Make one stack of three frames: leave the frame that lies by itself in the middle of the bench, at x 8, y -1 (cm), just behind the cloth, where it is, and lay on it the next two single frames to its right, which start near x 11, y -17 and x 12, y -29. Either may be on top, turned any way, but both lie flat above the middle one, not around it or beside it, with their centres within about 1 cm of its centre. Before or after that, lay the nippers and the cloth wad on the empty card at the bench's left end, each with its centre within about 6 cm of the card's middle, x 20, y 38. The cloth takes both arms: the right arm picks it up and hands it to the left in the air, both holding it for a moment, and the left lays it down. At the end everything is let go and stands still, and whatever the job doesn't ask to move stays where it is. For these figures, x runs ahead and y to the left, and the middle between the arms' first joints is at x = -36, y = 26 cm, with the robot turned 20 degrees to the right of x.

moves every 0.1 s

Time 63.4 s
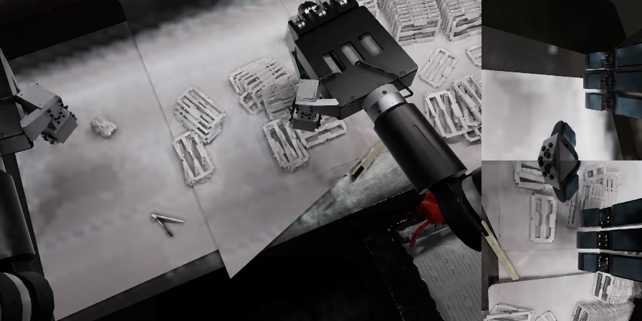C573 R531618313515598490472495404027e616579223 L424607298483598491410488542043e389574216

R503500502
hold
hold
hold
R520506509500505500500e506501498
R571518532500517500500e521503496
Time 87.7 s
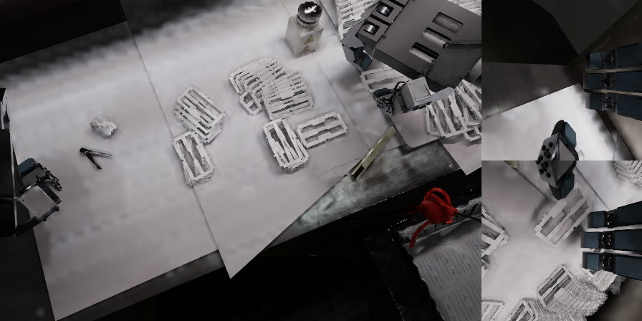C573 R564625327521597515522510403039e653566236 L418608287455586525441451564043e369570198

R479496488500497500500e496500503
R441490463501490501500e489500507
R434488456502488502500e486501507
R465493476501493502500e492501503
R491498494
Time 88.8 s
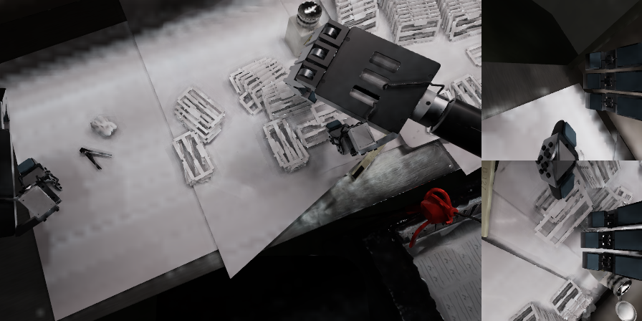C573 R537625307518597518535511407039e646568237 L418608287455586525441451564043e369570198

R481510481e489506497
R496502497
R501500502
hold
hold
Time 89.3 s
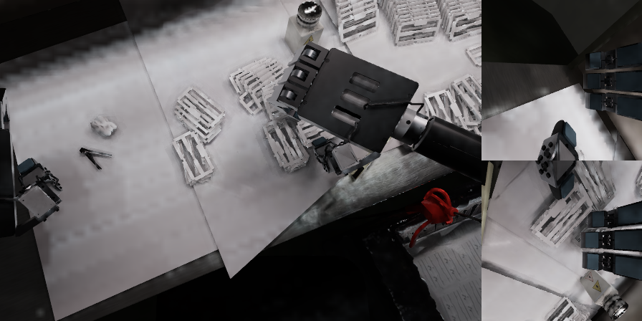C573 R533627303518597517537510408039e643569236 L418608287455586525441451564043e369570198

hold
R502506500
R502511501
R502510500
R500506498
R500505499
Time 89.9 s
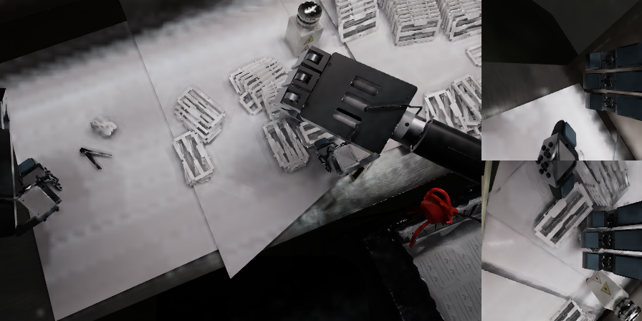C573 R535630304518597517536510407039e642572233 L418608287455586525441451564043e369570198

R499503500500500500514
R500501500500500500514
hold
hold
hold
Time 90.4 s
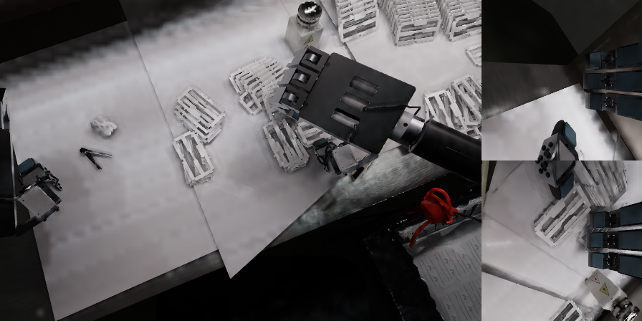C573 R535631304518597517537510407053e642572233 L418608287455586525441451564043e369570198

hold
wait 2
R500494500
R500488500
R500486501
R501488502
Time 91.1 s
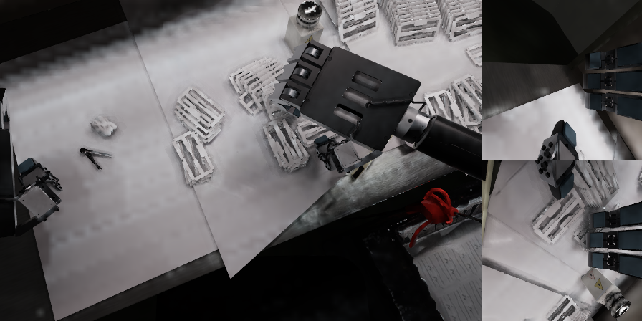C573 R534626304518597518537510408053e644569236 L418608287455586525441451564043e369570198

R501488501500500500506
R501486501500500500506
R501485501
R501485501
R500486501
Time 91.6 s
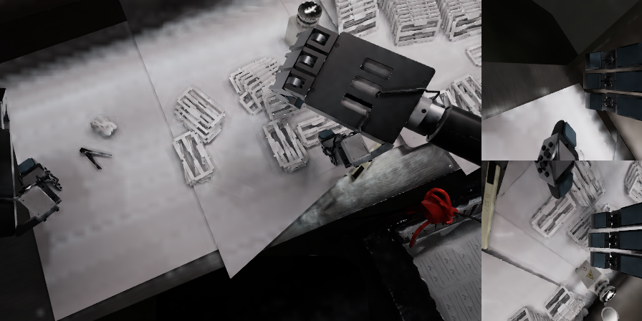C573 R534619305518597519537511408058e648564241 L418608287455586525441451564043e369570198

R500489500
R500494499
hold
hold
hold
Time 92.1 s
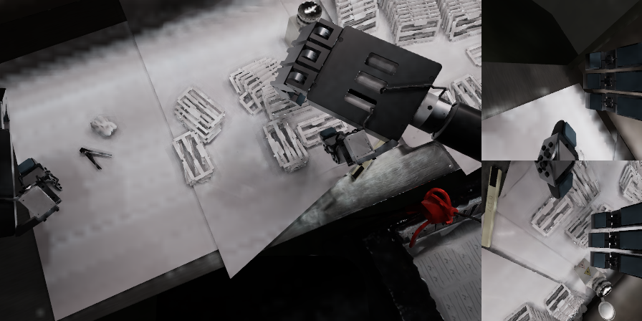C573 R534617304517597518536511407058e649563242 L418608287455586525441451564043e369570198

hold
hold
hold
R502499501500500500500e502500499
R509497503500500501500e507500496
R517494505500500503500e514501492
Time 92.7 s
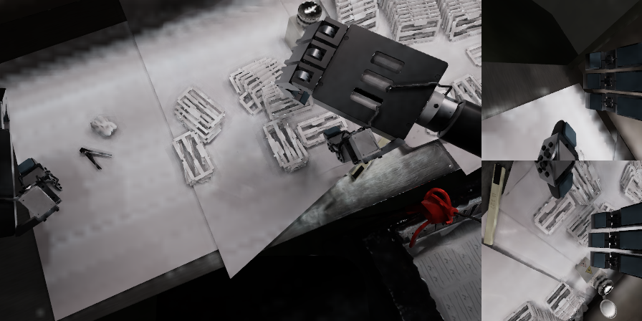C573 R537616305516597518536511407058e651563241 L418608287455586525441451564043e369570198

R526492506501501503500e520501487
R534491507501500502500e524501484
R540493506e526499482
R546495509503500498500e526498481
R546497505502500497500e526496482
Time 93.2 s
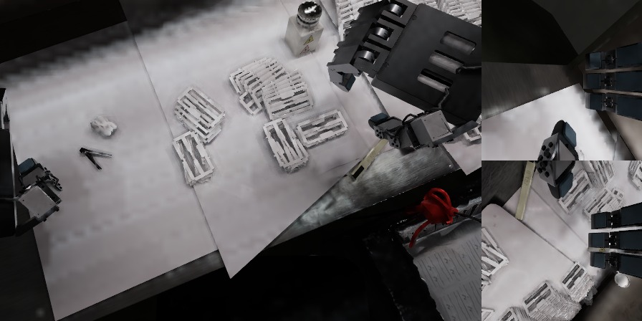C573 R556612309513597518536512407058e663562234 L418608287455586525441451564043e369570198

R543497502499500497500e524494484
R540498502500500496500e520494486
R533500502501500496500e516495488
R520501500e509497493
R508500499e503499497
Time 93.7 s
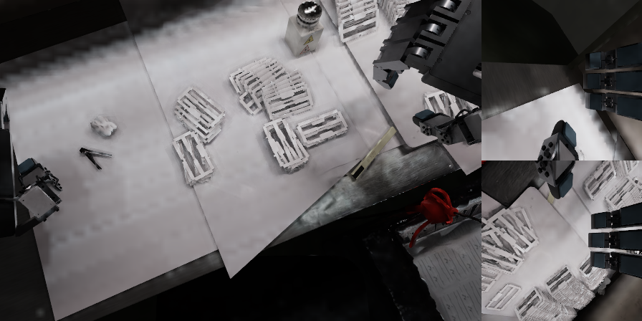C573 R571612310518597518536511407058e672560228 L418608287455586525441451564043e369570198

R501500499
hold
hold
hold
hold
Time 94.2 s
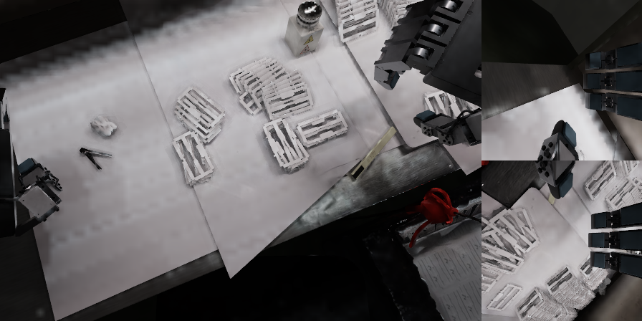C573 R571611309518597518536510407058e672560228 L418608287455586525441451564043e369570198

hold
hold
hold
hold
hold
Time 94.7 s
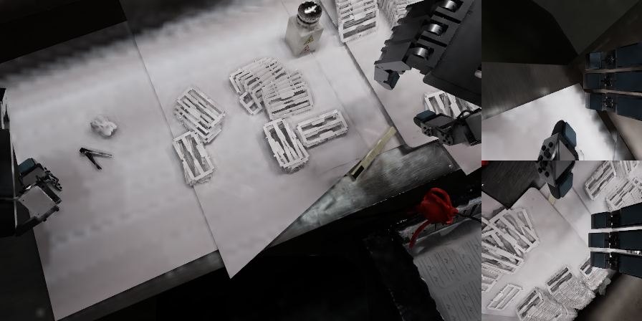C573 R571611309518597518536510407058e672560228 L418608287455586525441451564043e369570198

hold
hold
hold
hold
hold
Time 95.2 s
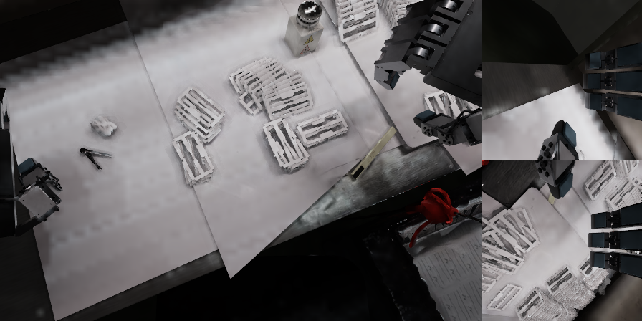C573 R571611309518597518536510407058e672560228 L418608287455586525441451564043e369570198

done
